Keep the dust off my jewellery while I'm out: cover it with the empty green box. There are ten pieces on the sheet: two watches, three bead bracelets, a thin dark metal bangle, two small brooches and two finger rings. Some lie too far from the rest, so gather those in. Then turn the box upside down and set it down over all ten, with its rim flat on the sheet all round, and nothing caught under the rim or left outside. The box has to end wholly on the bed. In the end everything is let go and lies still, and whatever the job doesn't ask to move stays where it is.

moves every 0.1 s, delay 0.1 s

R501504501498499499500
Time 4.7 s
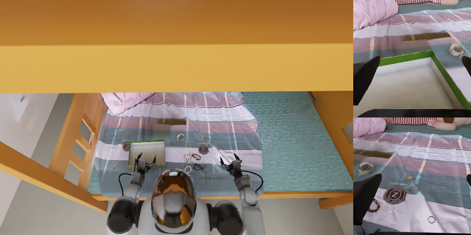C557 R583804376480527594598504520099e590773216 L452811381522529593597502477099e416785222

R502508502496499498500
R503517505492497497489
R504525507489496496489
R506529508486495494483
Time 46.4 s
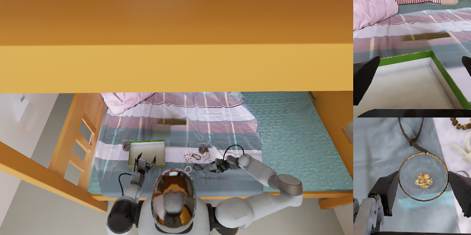C557 R561855369438577515525501597060e631734297 L452811381522529593597502477099e416785222

R501510499e498509499
R500509500
R501509500
R501509500
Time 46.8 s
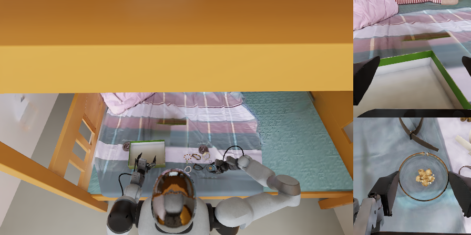C557 R561859369438577515525501597060e630737298 L452811381522529593597502477099e416785222

R501507500
R500504499500500499514
R501502498500500499513
R500502498500500500511
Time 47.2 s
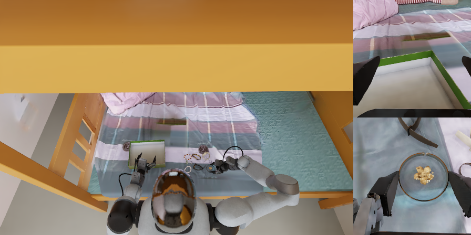C557 R561860369439578515525500597064e629738298 L452811381522529593597502477099e416785222

R501502499
R501502498
R500502498
hold
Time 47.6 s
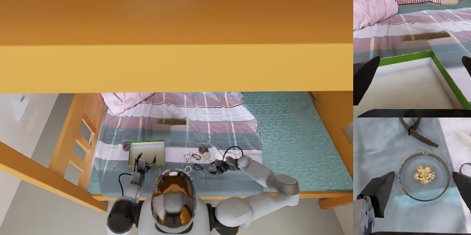C557 R561860369439578516525500597071e630738298 L452811381522529593597502477099e415785222

hold
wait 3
R500494500 L497502501499502501500
R500489500 L494503502498504502500
R499476502 L486506505497507504489
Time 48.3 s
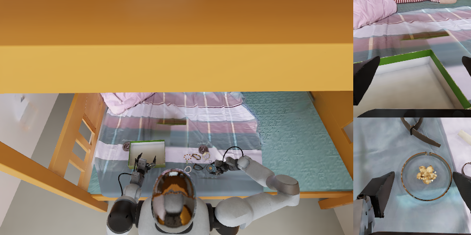C557 R561860368439578515525501597071e630737298 L452812381523530592597502475099e413785223

R497466503 L481509506496510505489
R486464508501499501495 L474511507495512506481
R477467511501497502495 L473513508494513507486
R482479509501498502500 L480508507496507505491
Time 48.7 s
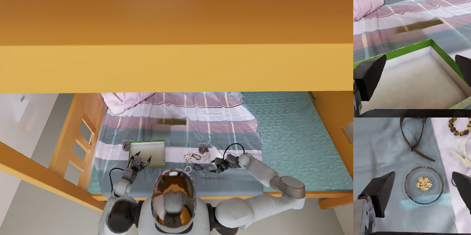C557 R559849369439578514524501597069e632733295 L445816382536538585591506459082e401782229

R479488511501498502489 L483507506497506504487
R471493512500497502490 L485509504495510504489
R466491515501496502493 L478509507496509505492
R468492515501497502489e492513514 L479509506496508505486
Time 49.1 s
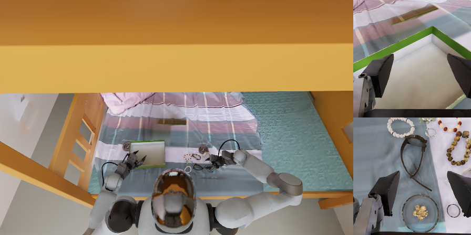C557 R549845372436576512520502598059e630734299 L439819384544546577584509447068e389778237

R468493515501497502490e491515514 L480510506495509505488
R466494515501497502493 L479509507495509505492
R467494516501497502488 L478510507496509505487
R467495516501497502490 L479510506496509504488
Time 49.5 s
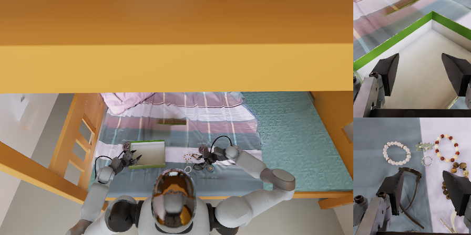C557 R535843377434575509516502599047e626739306 L432823386551554567575511435054e379773246

R467494517501497502493 L480510506495509504492
R467493516501497502489 L480511506495509505487
R467493516501497501490 L480510506495510505489
R467494516501497501493 L480511505495509505492
